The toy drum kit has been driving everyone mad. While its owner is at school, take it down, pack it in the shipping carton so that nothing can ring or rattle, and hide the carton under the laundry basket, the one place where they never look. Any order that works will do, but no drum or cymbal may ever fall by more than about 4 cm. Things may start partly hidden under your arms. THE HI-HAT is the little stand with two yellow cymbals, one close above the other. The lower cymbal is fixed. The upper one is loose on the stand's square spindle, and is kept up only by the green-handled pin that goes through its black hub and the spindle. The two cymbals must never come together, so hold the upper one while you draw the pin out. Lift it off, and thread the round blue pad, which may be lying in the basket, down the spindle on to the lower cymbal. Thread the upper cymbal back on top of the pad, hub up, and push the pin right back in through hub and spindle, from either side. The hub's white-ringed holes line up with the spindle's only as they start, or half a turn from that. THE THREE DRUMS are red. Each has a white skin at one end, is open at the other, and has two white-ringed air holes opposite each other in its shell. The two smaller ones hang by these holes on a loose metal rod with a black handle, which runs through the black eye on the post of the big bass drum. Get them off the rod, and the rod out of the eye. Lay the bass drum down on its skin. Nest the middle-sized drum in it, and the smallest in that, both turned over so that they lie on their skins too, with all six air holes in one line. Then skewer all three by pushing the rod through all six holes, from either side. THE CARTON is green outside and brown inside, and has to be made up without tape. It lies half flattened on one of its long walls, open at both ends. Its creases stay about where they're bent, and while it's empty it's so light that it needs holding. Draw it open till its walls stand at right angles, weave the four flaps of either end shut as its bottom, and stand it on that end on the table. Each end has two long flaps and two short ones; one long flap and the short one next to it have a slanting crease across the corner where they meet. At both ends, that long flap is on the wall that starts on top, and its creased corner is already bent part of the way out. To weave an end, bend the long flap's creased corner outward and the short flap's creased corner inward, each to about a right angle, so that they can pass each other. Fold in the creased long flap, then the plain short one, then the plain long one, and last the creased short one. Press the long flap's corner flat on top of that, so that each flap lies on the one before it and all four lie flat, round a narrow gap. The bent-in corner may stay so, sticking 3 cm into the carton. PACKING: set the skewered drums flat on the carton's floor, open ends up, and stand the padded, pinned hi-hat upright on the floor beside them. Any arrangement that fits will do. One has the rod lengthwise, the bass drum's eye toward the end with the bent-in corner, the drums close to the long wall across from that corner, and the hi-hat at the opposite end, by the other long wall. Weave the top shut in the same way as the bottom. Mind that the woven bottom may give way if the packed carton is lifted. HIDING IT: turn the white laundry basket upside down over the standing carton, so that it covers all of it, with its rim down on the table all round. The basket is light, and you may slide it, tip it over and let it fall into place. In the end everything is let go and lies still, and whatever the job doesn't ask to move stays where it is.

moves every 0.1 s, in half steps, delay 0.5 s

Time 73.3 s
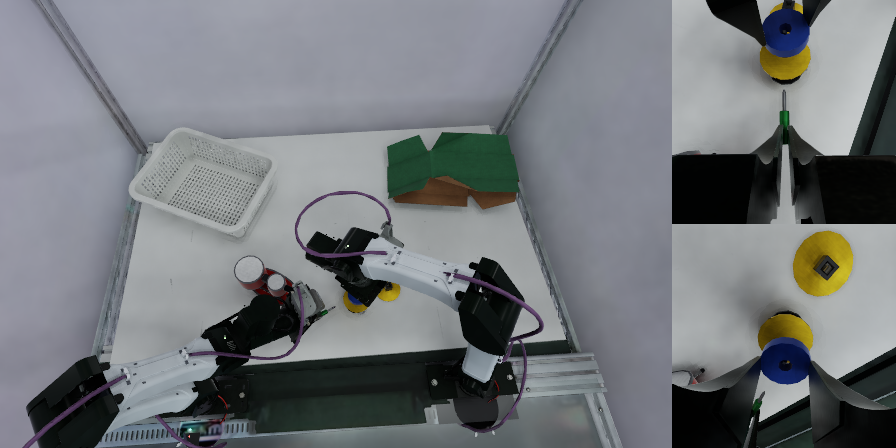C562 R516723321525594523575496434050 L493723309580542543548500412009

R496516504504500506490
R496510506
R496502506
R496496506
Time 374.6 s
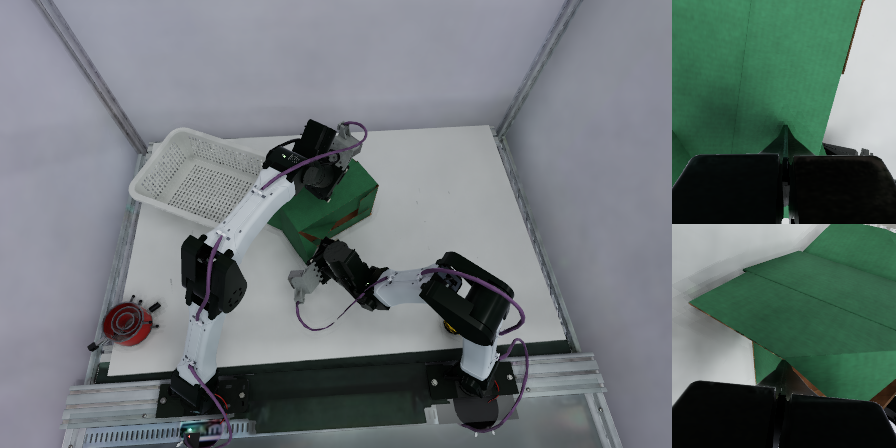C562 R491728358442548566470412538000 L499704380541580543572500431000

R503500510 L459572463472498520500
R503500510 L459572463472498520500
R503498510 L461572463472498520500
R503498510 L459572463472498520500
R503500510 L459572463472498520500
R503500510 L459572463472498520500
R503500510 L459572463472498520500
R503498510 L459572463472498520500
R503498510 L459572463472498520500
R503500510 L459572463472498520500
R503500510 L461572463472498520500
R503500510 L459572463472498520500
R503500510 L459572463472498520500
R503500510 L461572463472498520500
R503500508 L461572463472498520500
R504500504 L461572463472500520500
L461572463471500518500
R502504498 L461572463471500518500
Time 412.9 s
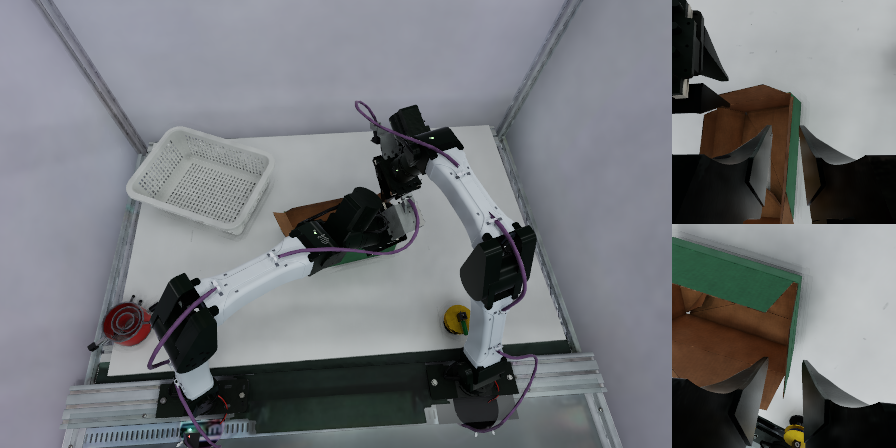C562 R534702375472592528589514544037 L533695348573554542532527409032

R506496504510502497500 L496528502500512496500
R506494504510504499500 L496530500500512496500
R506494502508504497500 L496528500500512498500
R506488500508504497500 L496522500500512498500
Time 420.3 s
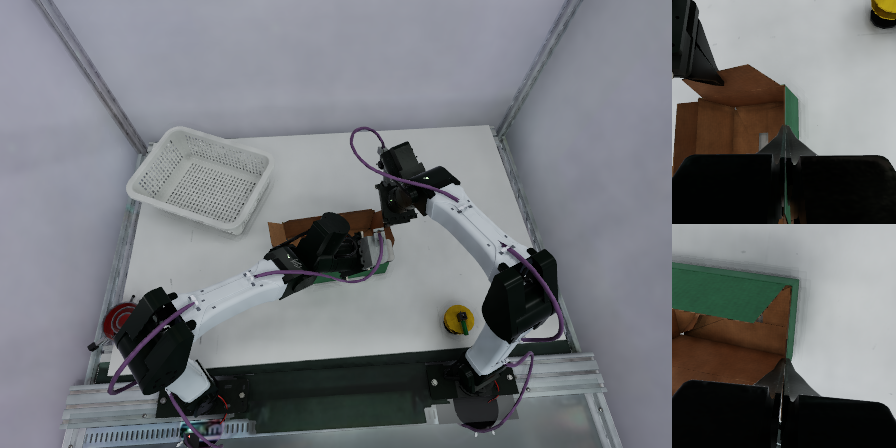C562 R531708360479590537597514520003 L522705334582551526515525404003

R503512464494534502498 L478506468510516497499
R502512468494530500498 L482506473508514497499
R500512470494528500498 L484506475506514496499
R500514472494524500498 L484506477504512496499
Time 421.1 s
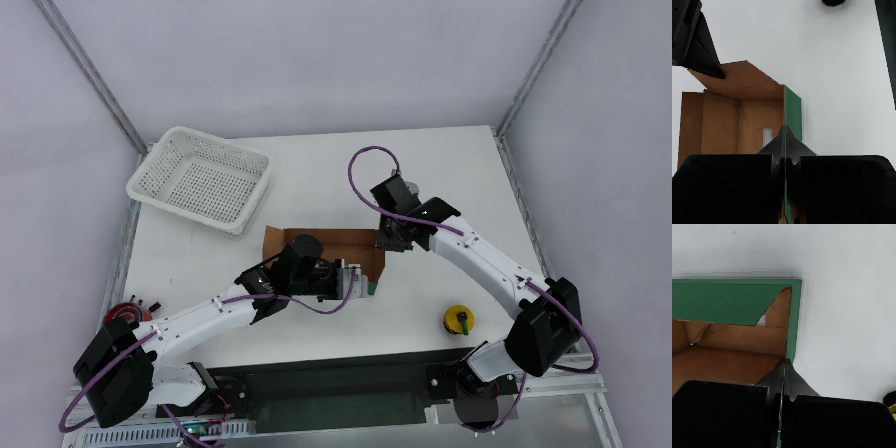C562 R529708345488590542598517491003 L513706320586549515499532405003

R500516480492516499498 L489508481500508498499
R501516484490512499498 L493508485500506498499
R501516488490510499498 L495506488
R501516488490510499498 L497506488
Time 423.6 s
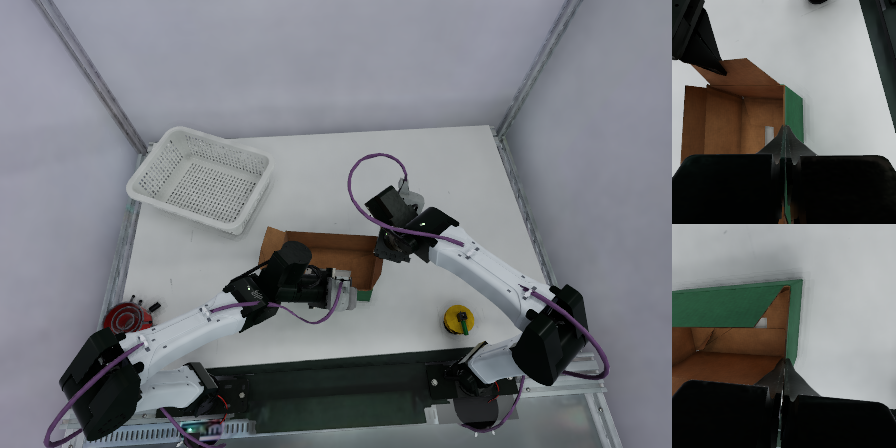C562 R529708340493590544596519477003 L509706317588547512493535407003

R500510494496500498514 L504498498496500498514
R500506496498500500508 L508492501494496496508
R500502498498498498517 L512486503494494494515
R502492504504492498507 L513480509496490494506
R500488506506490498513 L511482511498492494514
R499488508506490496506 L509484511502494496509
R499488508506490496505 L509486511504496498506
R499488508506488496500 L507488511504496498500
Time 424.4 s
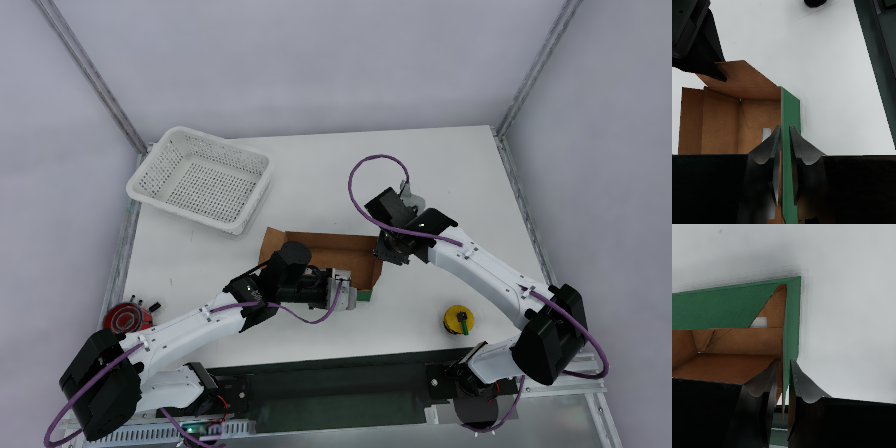C562 R529709339494591542594519473013 L510706316588546510493533406012

R501488508506488496500 L507488511504496498500
R501488508506488496500 L507488511504496498500
R503478508506488496500 L508482507504496498500
R506468506506488496500 L508474505504496498500
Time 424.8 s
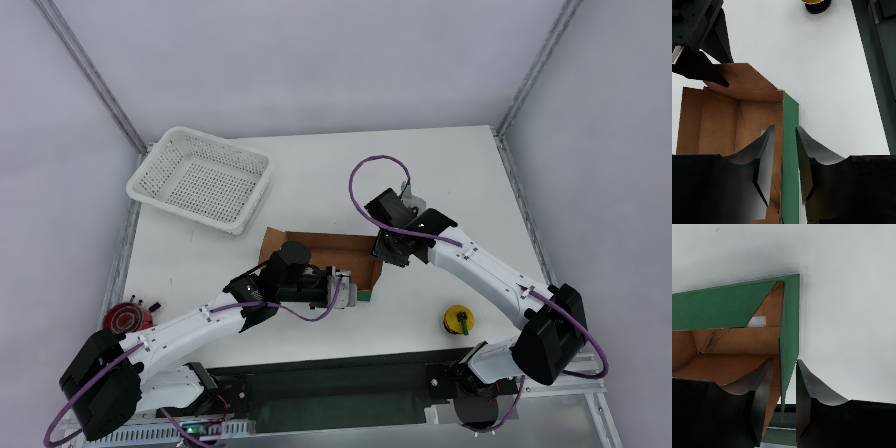C562 R529710339494591541594519472026 L510705316589545511496531405025

R510444505506488496500 L506454496506496498500
R514420507508488497500 L505436490506496498500
R526412502508484499500 L491412485506494498500
R541422491504480496500 L477398486506494498500
R566456471499474492500 L451412488504490502500
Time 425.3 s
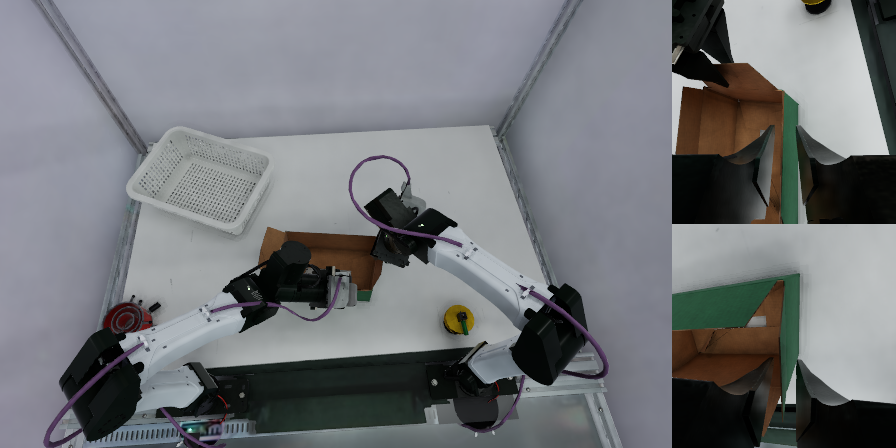C562 R529710339494591541594519471026 L511705316589545510496530405025

R579476460497470490500 L431432491502490506500
R575490460499468490500 L424456494499490510500
R576510452495464486507 L416476498495488514500
R574520454493462485507 L412488499493486515500
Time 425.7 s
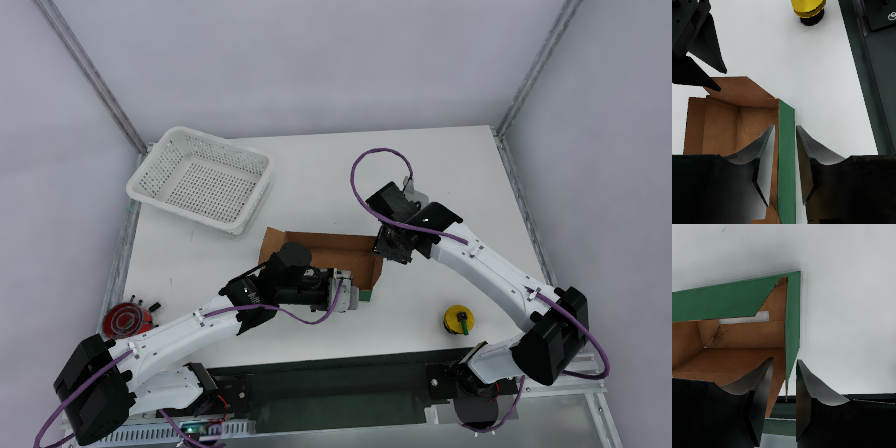C562 R530704338494591540594519471026 L511698312590543509495531405025

R576524454493460485505 L406496495493486515500
R559514468497466490500 L426496494495490514500
R559512468497464490506 L426504492495490516500
R561514469497462490506 L423516490491488517500
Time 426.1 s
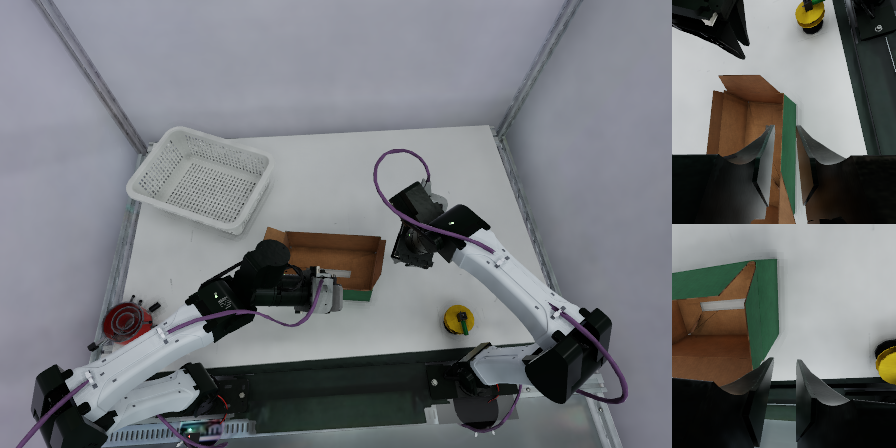C562 R540702332494593536595516475027 L503687309590542512498532405025

R573524459495460488505 L406522493488482521500
R559516466497464490500 L424516494493486517500
R557512468497462492500 L423520488490488519500
R559516468497462492500 L421526486489488519500
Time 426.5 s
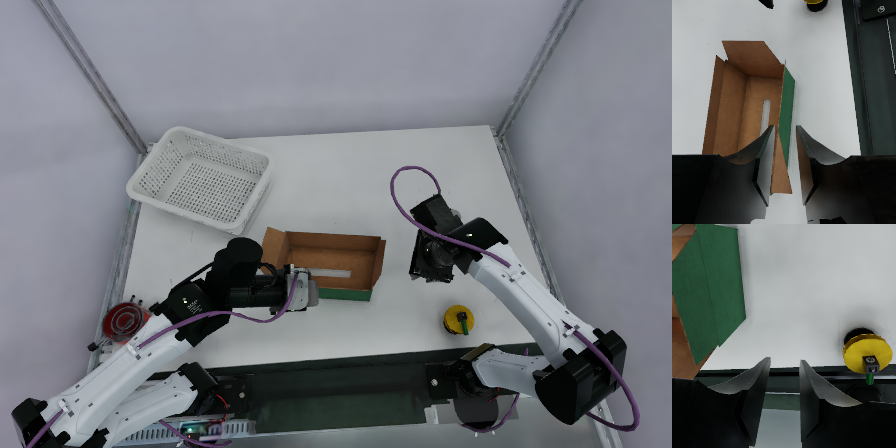C562 R550707325496596529598510482033 L491686309587546517504527404025

R573526459493462489500 L405530487484484521500
R557518466497464490500 L423520486489488517500
R548510474499464492500 L425520478489490517500
R542508479499464492500 L424520476487492519500
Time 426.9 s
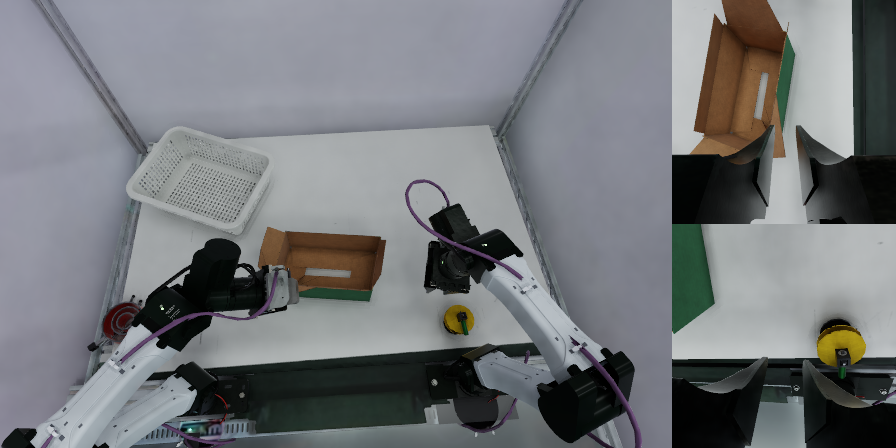C562 R559711319497597524599506489039 L480688309583552522511523403025

R548512478497466492500 L411520477487488519500
R540508481498470494500 L427514480489492517500
R527502490500470496500 L432514475489494515500
R516498497502472496500 L430514471487496517500
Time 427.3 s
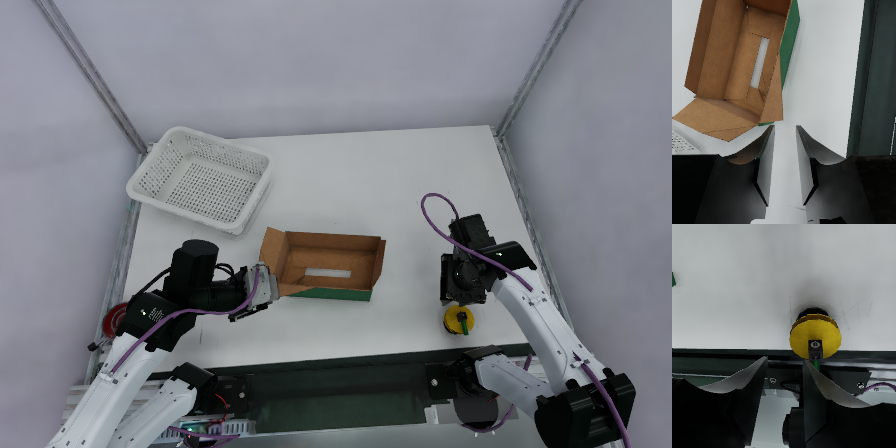C562 R568715313498598519600503495039 L468692308576559527520518404025

R514496499502476496500 L414516473485492517500
R512496499502478496500 L434512477487496515500
R512496501502480498500 L436516471485498513500
R510494503504482498500 L436516467483500513500
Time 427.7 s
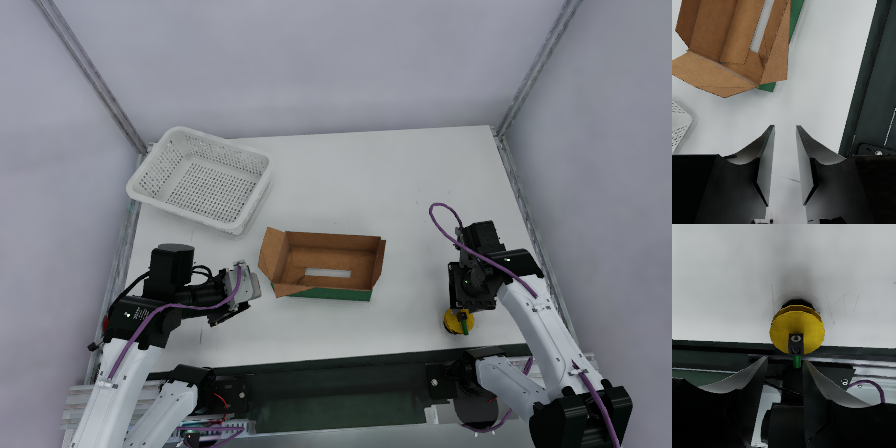C562 R573718309499599516600501500039 L456696308569566531529515405025

R508494503504482498500 L420516468483492515500
R508494503504482498500 L440508473485496511500
R508494503504484498500 L440510471485500513500
R508494503504484498500 L432512469483498517500
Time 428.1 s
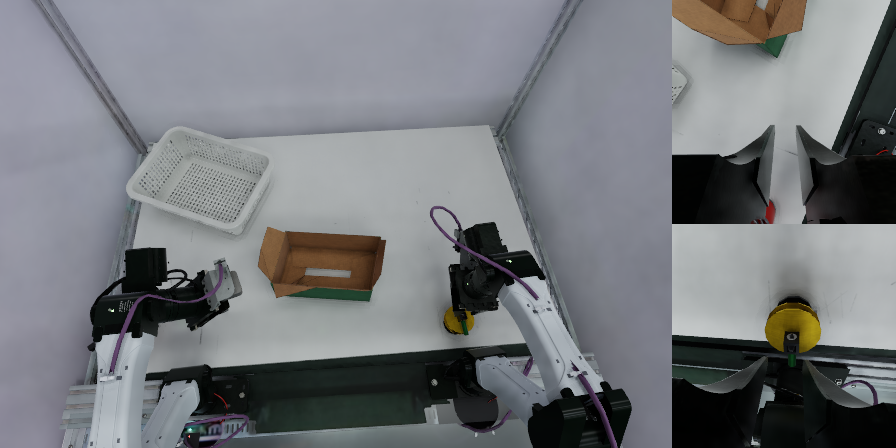C562 R574718309499599515600500504039 L444699307560572534537512408025

R508494505504484498500 L414516467479492518500
R508494505504484498500 L432514469481496517500
R508494505504484498500 L432514469481498517500
R508494505504484498500 L430514467481496517500
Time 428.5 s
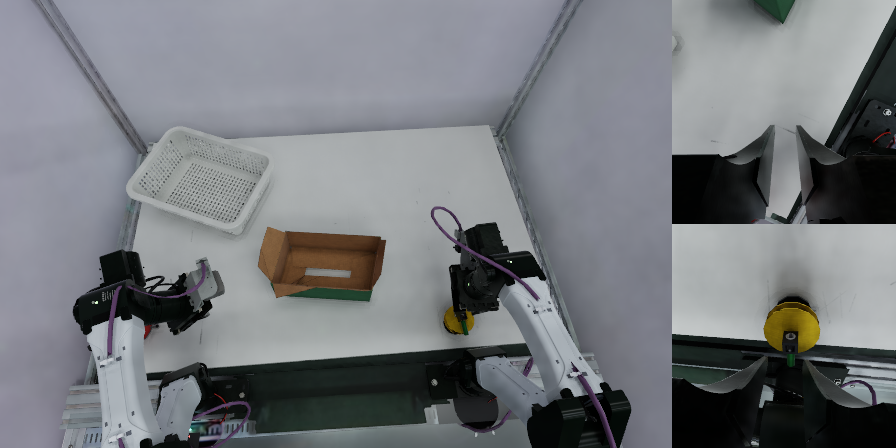C562 R575718308499599515600501505039 L433702306555576535545508411025

R508494505504484498500 L414514465477490518500
R506494504502484496500 L432510469479494514500
R504494504502486498500 L432512471479496514500
R502494502502490498500 L426512472479494516500
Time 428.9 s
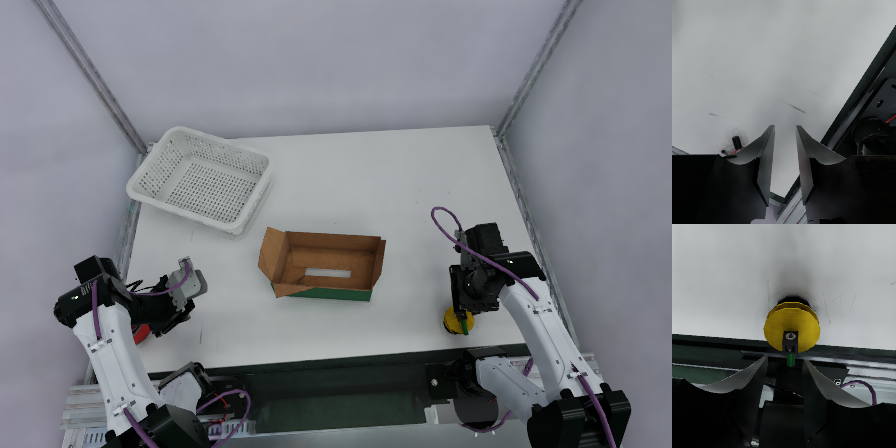C562 R575718308499599515600501505039 L422705305547581535552507415025

R502494502502492498500 L410514471478488520500
R502494502502492498500 L428508476483492517500
R502496504502492498500 L428512476481494517500
R502496504502492498500 L430512477483494515500
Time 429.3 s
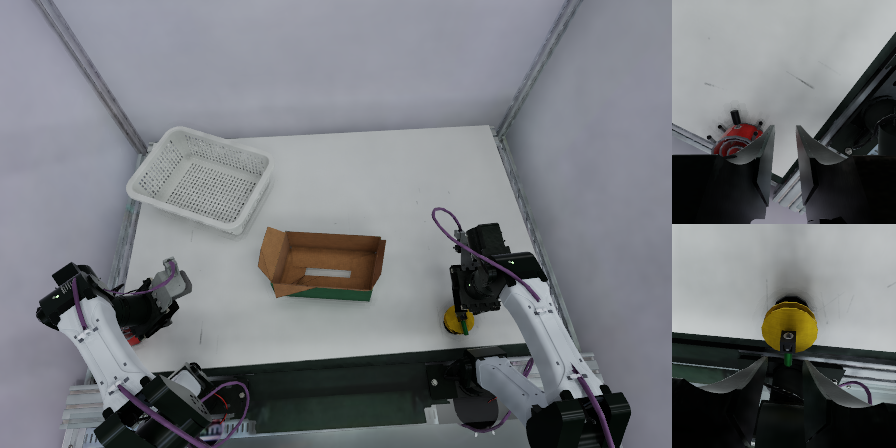C562 R575718308499599516600500508039 L411708303540586533558504419025

R502496504502494498500 L428514476481492515500
R502496504502494498500 L436512477483492513500
R500496504502494498500 L452514478483496511500
R500496504502494498500 L461512479485498509500
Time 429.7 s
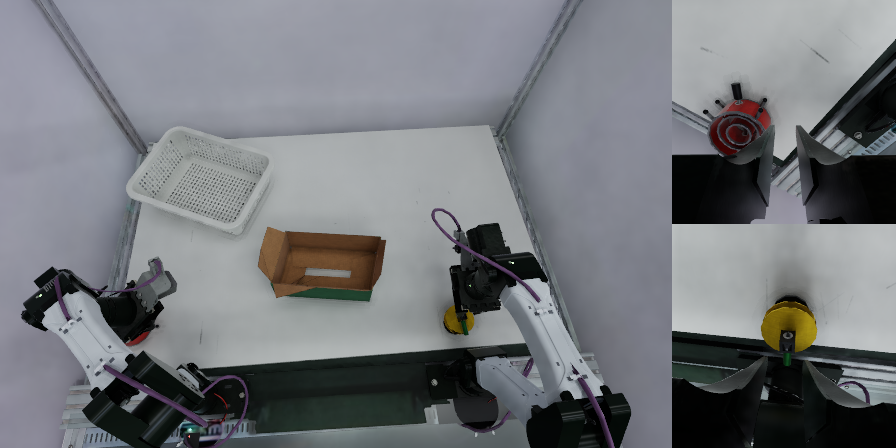C562 R575718308498599516600500509039 L400712301532590530564503423025

R502496504502494498500 L469514480485498507500
R502496504502494498500 L476514478486498505500
R502496504502494498500 L482514477486498503500
R500496504502494498500 L490514475486498501500
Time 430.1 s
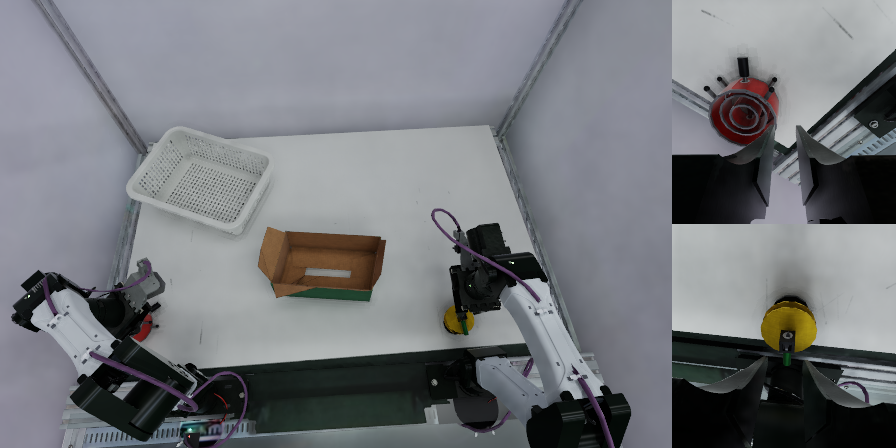C562 R575718308498599516600500509039 L391715300525593528568503427025

R500496504502494498500 L498518474486498497500
R500496504502494498500 L504522472486500495500
R502496504502494498500 L508526471485500493500
R502496504 L508522471485500493500
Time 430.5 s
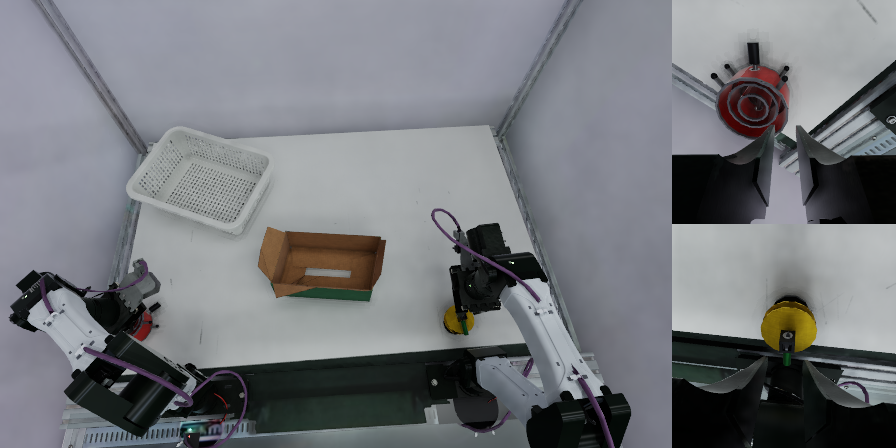C562 R575718308498599516600500509039 L386717301520594527569506428025

R502496504 L508516473486500495500
R500496504 L508512473486500495500
R500496504 L510510471486500495500
R500496504 L510508471486500495500
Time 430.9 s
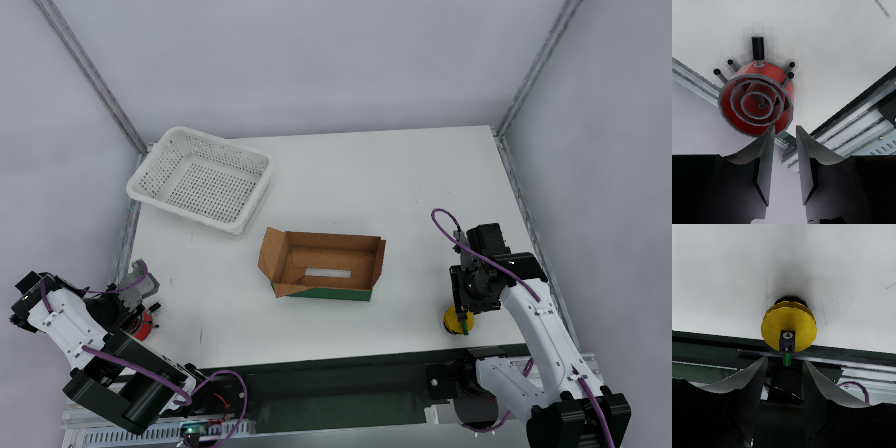C562 R575718308498599516600500509039 L385718301519594527569507428025

R500496504 L510508471486500493500
R500496504 L510506471486500493500
R500496504 L510506471485500493500
R500496504 L512506471486500493500
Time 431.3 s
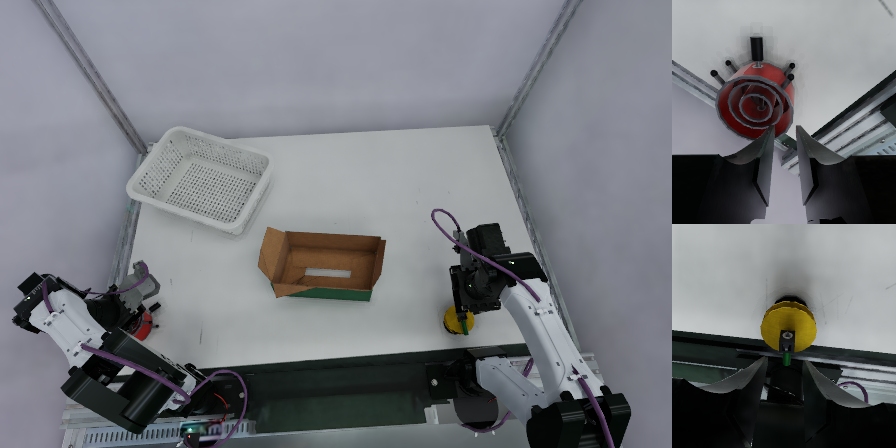C562 R575718308498599516600500510039 L384720301519594527569507428025

R500496504 L512506473486502495500
R500496504 L512506473486502495500
R502496504 L512506473486502495500
R502496504 L512506473486502493500
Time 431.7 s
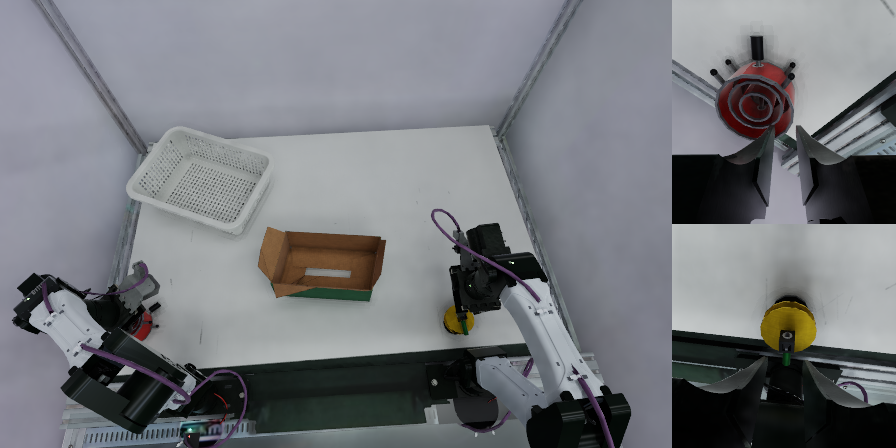C562 R575718308498599516599500510039 L384720301518594528570507429025

R502496504 L512506473486500493500
R502496504 L510506475486500495500
R500496504 L512506477488500495500
R500496504 L512506477488500493500
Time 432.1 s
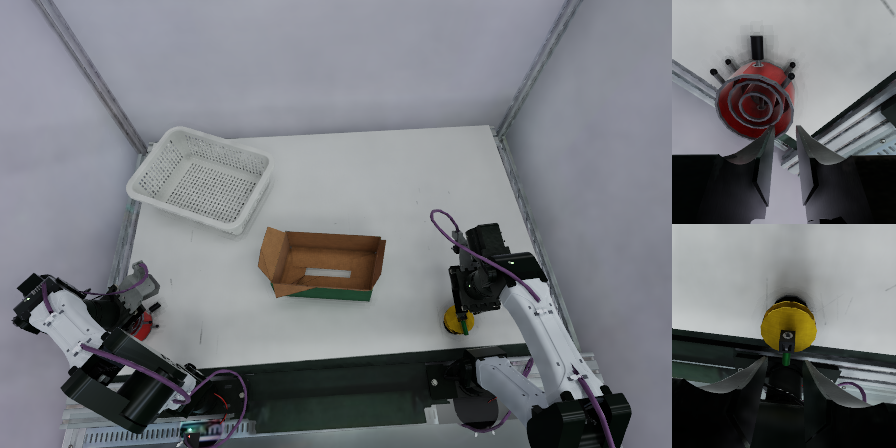C562 R575718308498599516599500512039 L384720301518594528570507429025

R500496502 L512506479488502493500
L512504479488502493500
L512504479488502493500
L512504479488500493500
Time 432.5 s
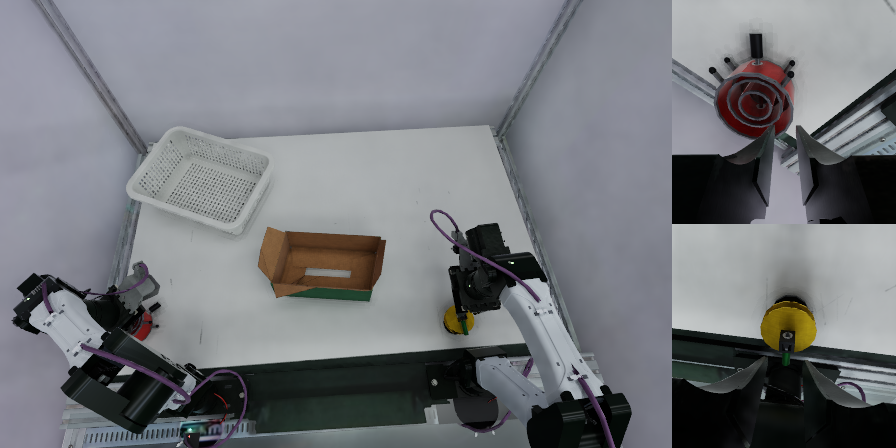C562 R575718308498599516599500512039 L384720300518595527570507429025

L512504479488500493500
L512504479488500493500
L512504479490500493500
L512504479490502493500
L511504481490502493500
L511504483490502493500
L509504485492502495500
L509502485492502495500
L509502487492502495500
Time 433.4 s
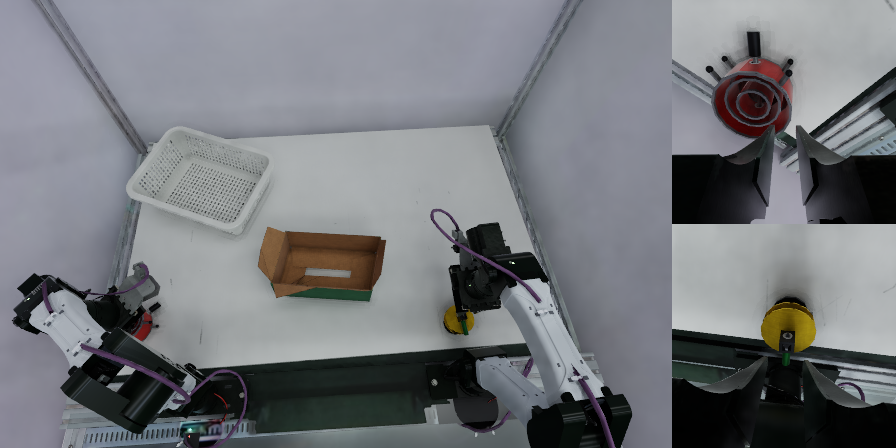C562 R575717309498599517599500512039 L384720300518595526570506429025

L509502487492502495500
L511506487494502496500
L513508487494500496500
L515514487494500494500
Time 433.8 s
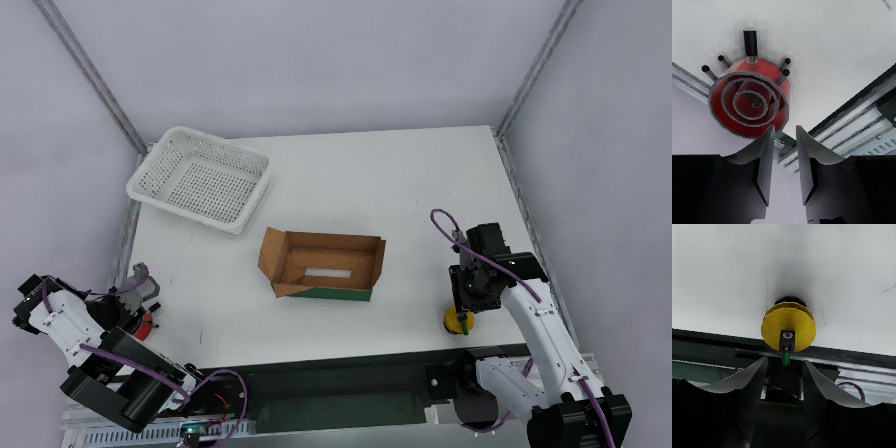C562 R575717309498599517599500512039 L384720299518595525570505429025

L515516489494500496500
L513514493
L508510495
L506506494
L504504494
L506510494
L506514494
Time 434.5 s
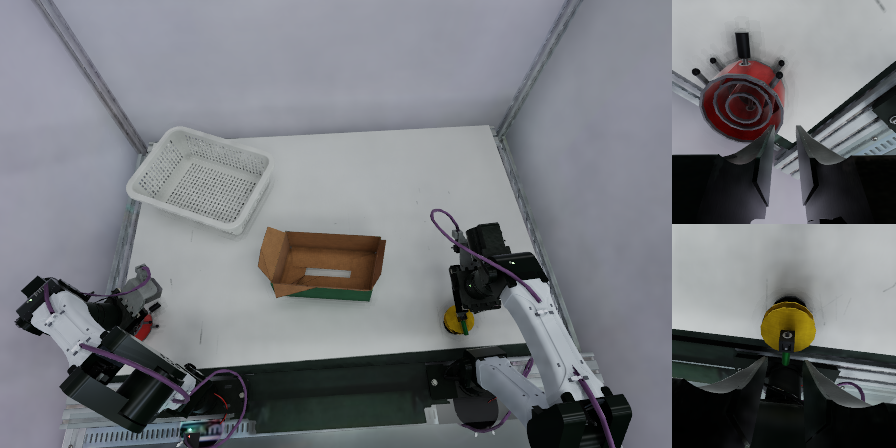C562 R575717309499599517599499512039 L385722298520595523570503429025

L506520494
L504520494
L504518496
L504518496
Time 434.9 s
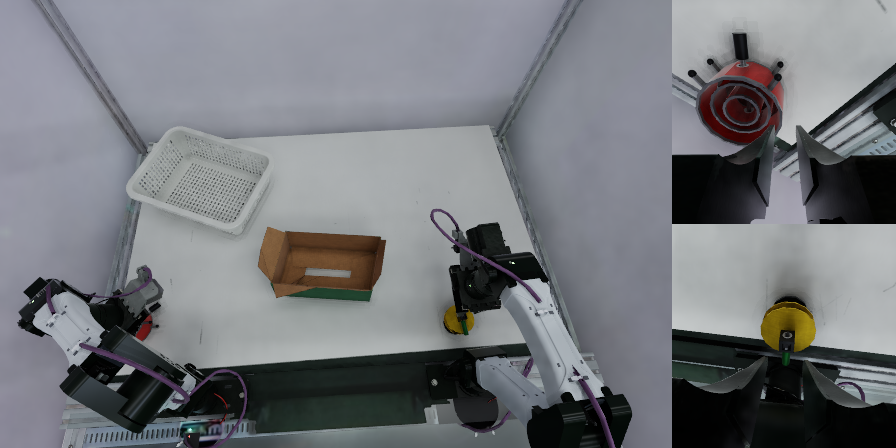C562 R575717309499599517599499512039 L386723298520595524570503429025

L504520496
L504518496
L504516496
L504514496
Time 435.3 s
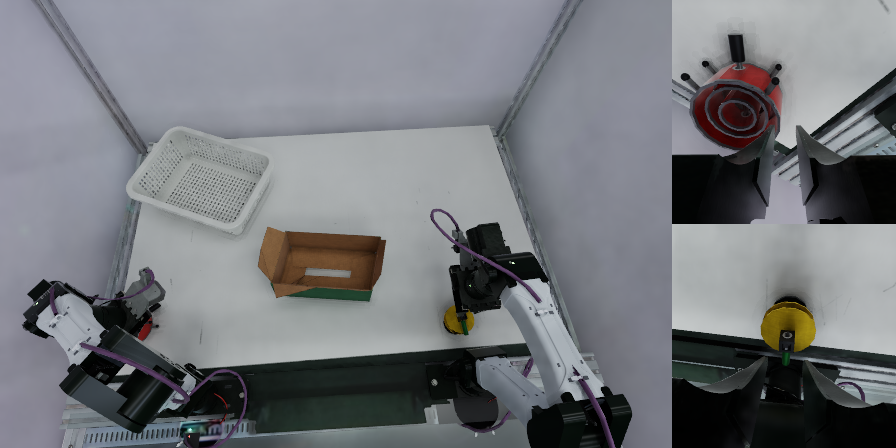C562 R575717309499599517599499512039 L386725298520595524570503429025

L506512496
L506510494
L506506494496502496500
L506506494494502496500
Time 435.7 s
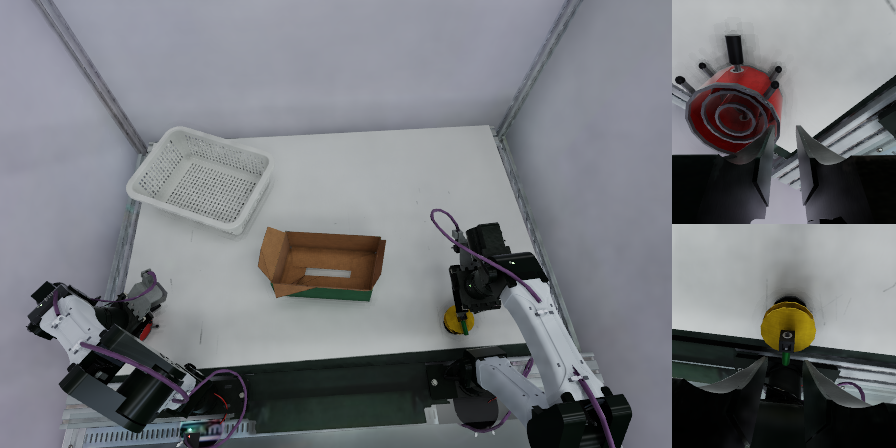C562 R575717309499599517599499512039 L386727298519595524570503429025

L508504495494502496500
L508504495
L506502494
L506502494
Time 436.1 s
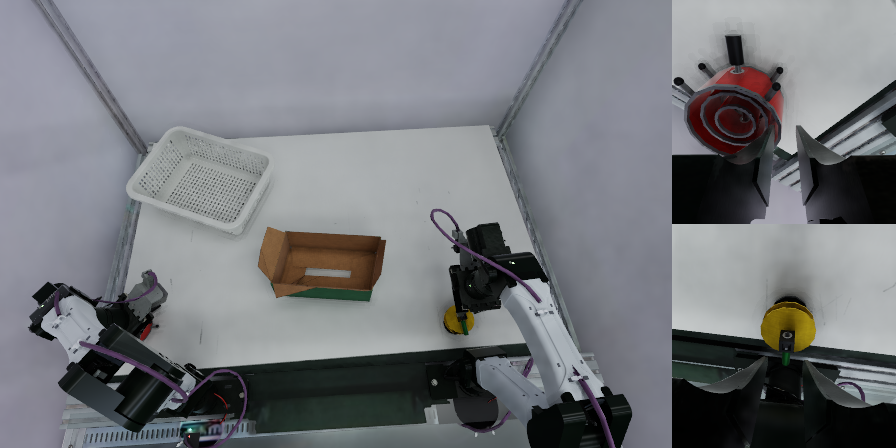C562 R575717309499599517599499512039 L385728298519595524571504429025

L506502494
L506502494
L506502494
L506502494
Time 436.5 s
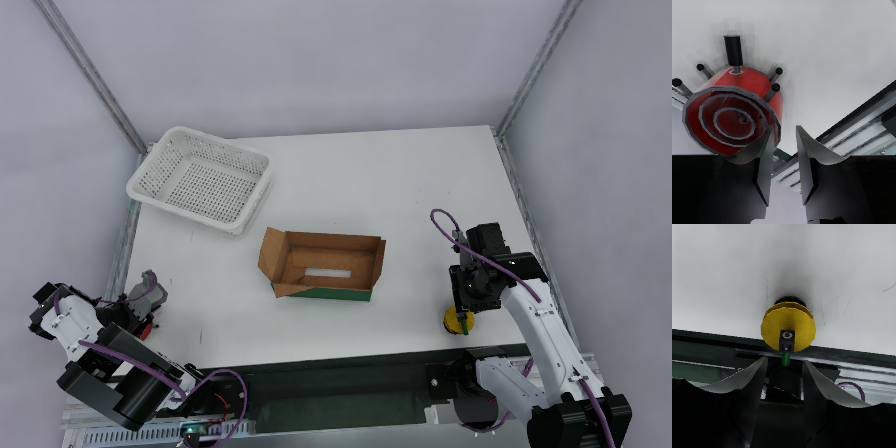C562 R575717309499599517599499512039 L385729298520595524571503429025

L506500496
L506500496
L506500498
L504498498
L504498498
L502498498
L502498498
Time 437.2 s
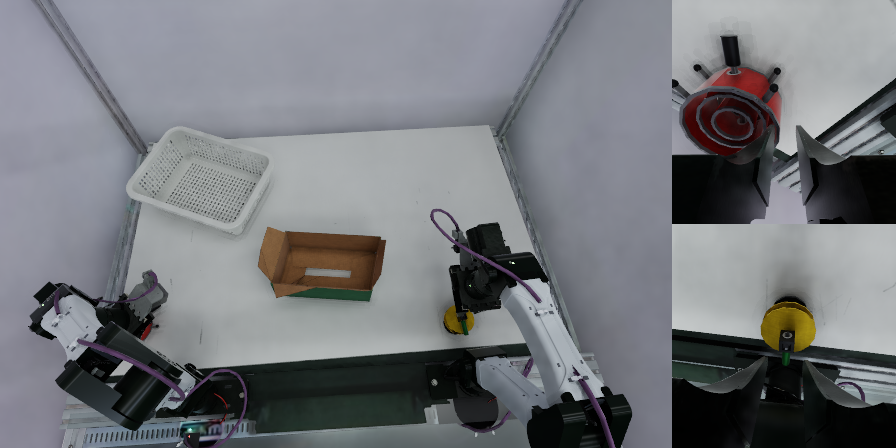C562 R575717309499599517599499512039 L386729298520595523570502429025

hold
hold
hold
hold
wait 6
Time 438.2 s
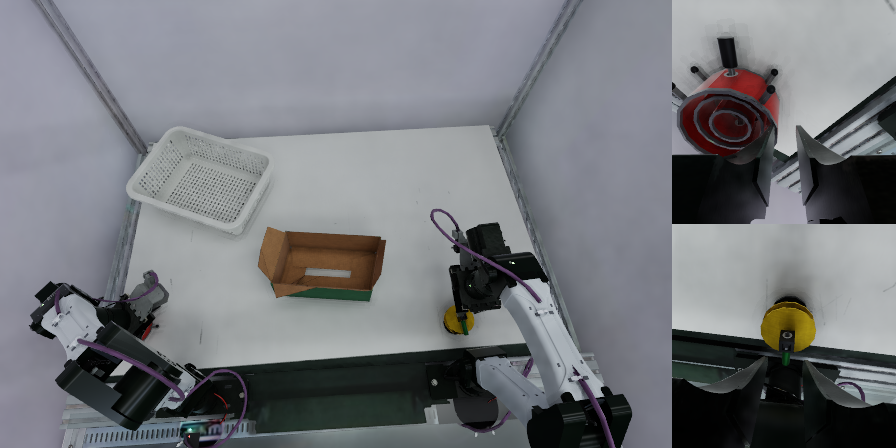C562 R575717309499599517599499512039 L386729297521595522570501429025

hold
hold
hold
hold
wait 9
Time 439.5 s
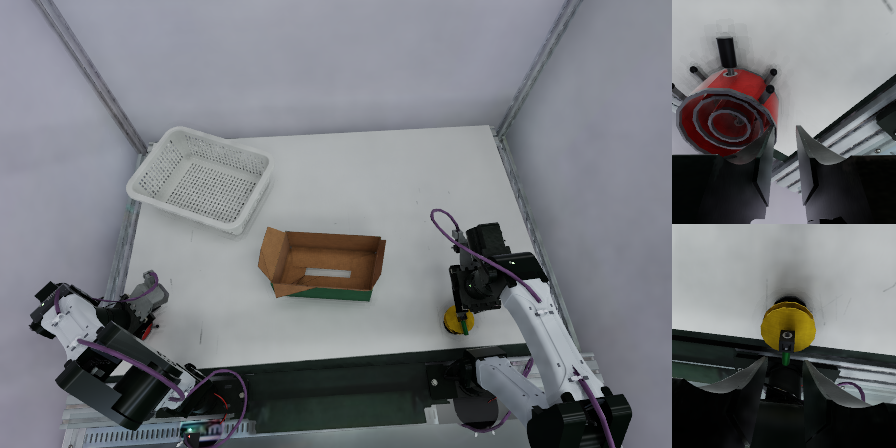C562 R575717309499599517599499512039 L386729297521595521570500429025

hold
hold
L500500500502500502475
L500500502502500502475
L500502500502500500484
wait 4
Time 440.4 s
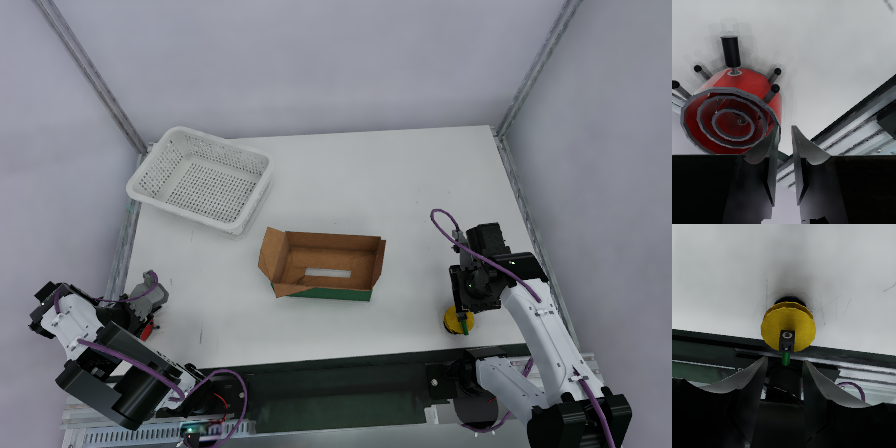C562 R575717309499599517599499512039 L386729297521595522570501429010

hold
hold
hold
L502502500500500500514
L502502502500500500506
L502502502500500500505
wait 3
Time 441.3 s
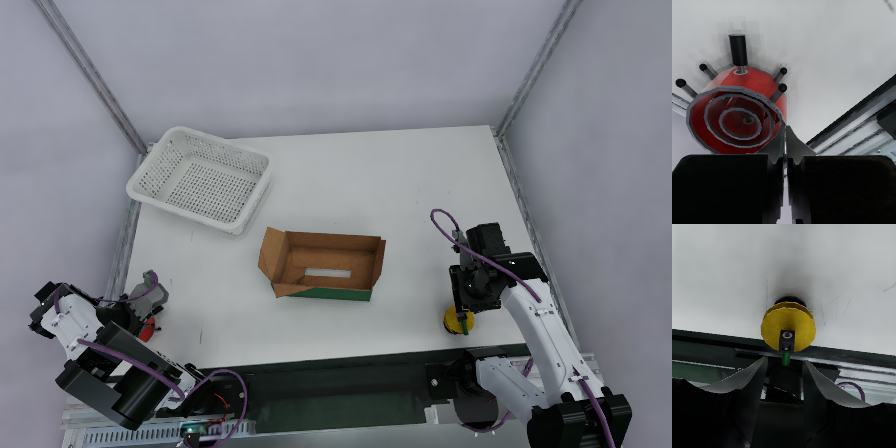C562 R575717309499599517599499512039 L386729297521595522570501429004

hold
hold
hold
hold
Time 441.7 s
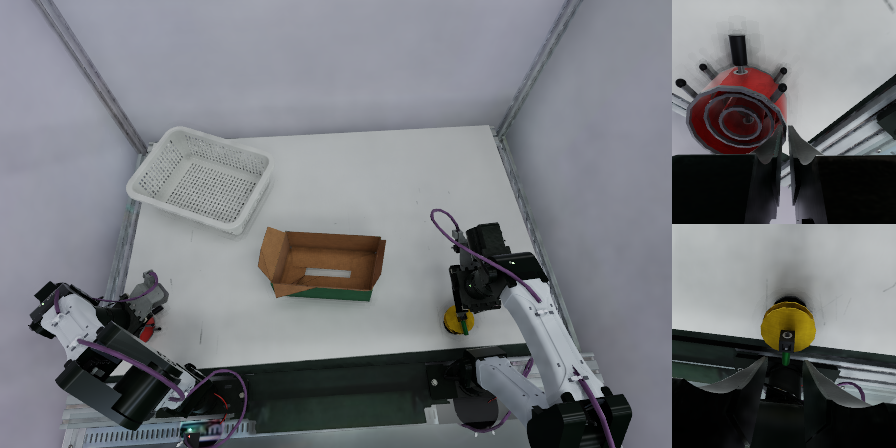C562 R575717309499599517599499512039 L386729298521595522570501429010

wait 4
L504502496
L504502496502502500500
L506504496
L504502496504506500500
L504500496504506500500
L504500496502506498500
L506500496
L506498498
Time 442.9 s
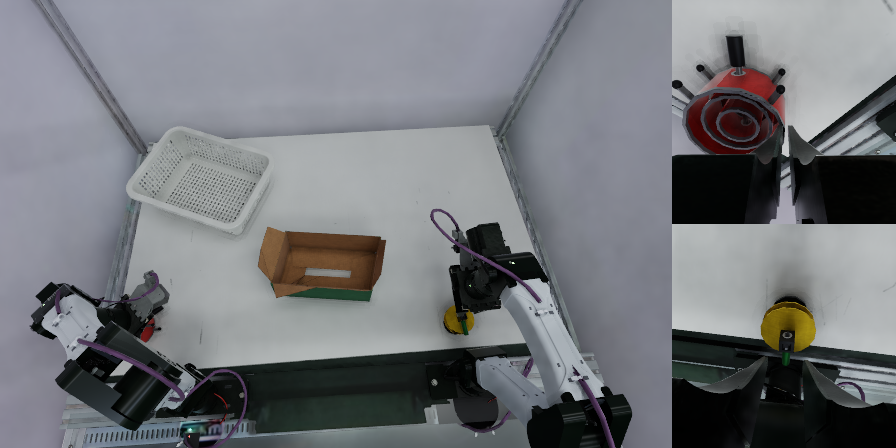C562 R575717309499599517599499512039 L387730297521595521570500429010

L506498496
L506498496
L504498496
L506498498
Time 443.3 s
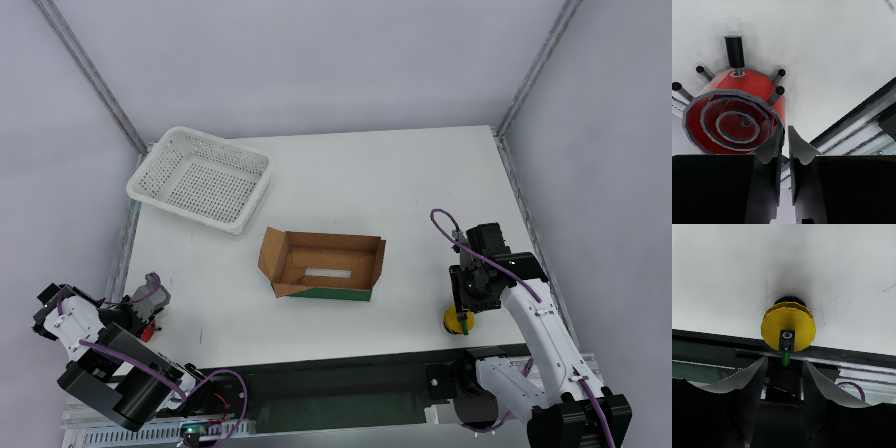C562 R575717309499599517599499512039 L387730297521595522569501428010

L506498498
L506498498
L504498496
L504498496
L506498496
L506498496
L506498496
L506498498
L506498498
L506498496
L506498496
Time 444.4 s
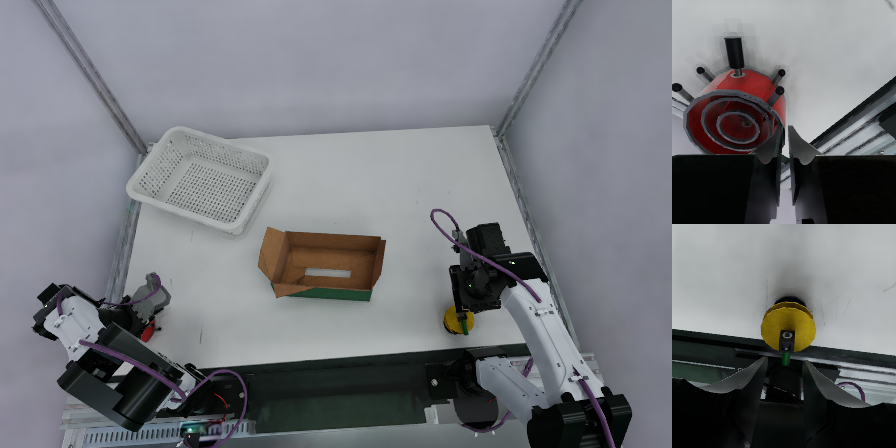C562 R575717309499599517599499512039 L387730297521595522569502427010

L506498496
L506498496
L506498496
L504498496
L504500496
L504500498
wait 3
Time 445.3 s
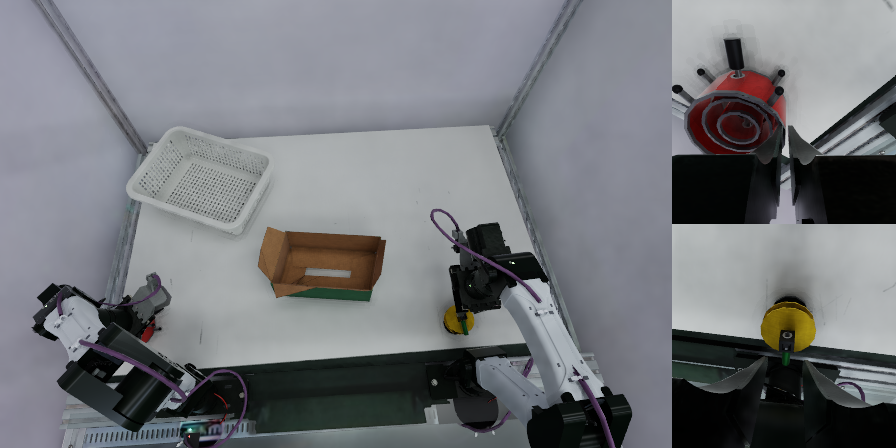C562 R575717309499599517599499512039 L387730297521595522568502427010

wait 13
L500504498
L500508498
L500510498
L498508502
L494506504
L492504503
L492504503
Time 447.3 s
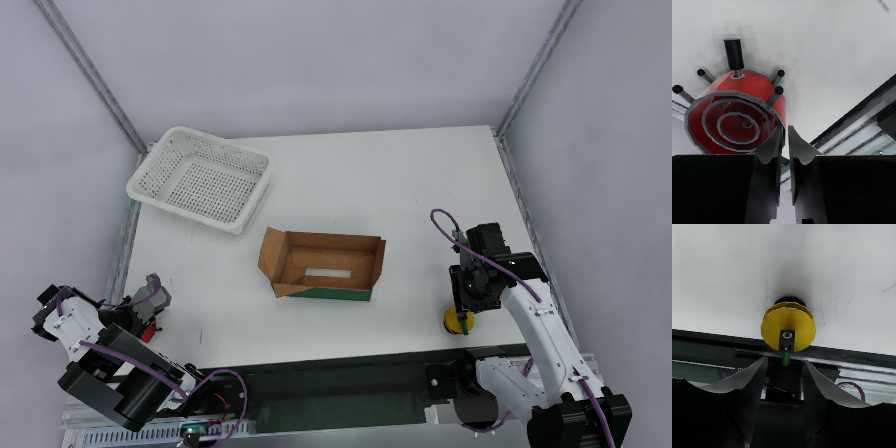C562 R575717309499599517599499512039 L388730297522595522568501427010

L492504503
L492504503
L492504503
L492504503
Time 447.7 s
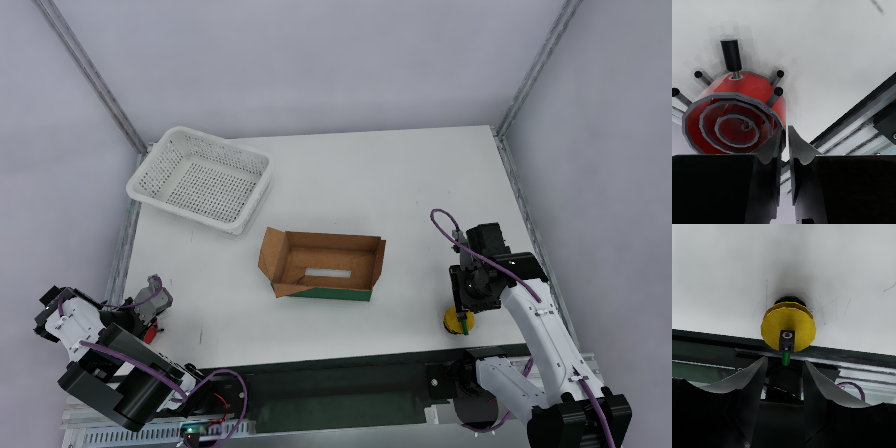C562 R575717309499599517599499512039 L388731296523595522568500427010

L492504505502500502491
L492504503502500502491
L494502504
L494502504
L494502504
L494502504
L494504504
L494502504
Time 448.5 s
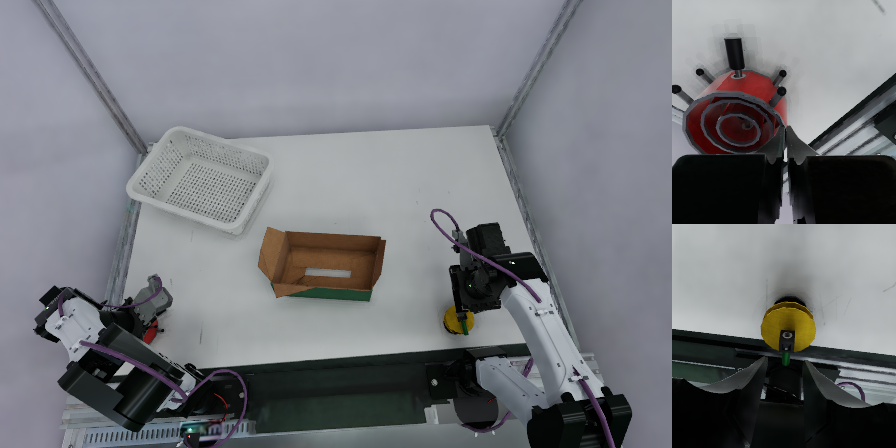C562 R575717309499599517599499512039 L388731296523595522568501427006

L494502504
L494502504
L494502504
L494502504
L494502504
L494502504
L496502504
L496502502
L498492502
L498482502
L502460504
L502436506
L519408511502506502496
L531388520504510504496
L558376527504516506497
L580374528504520504497
L594378525504520502497
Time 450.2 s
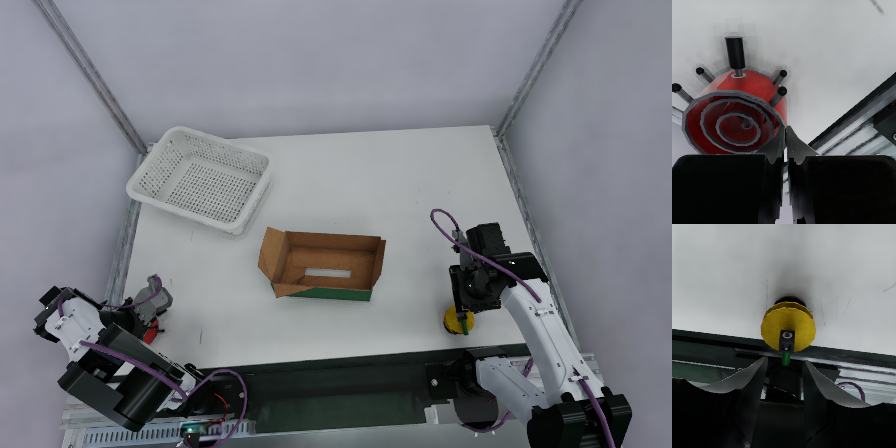C562 R575717309499599517599499512039 L389730296524595521568499427005

L599382522506518502497
L601386522508516503497
L602390524510516503497
L604396524512514501497
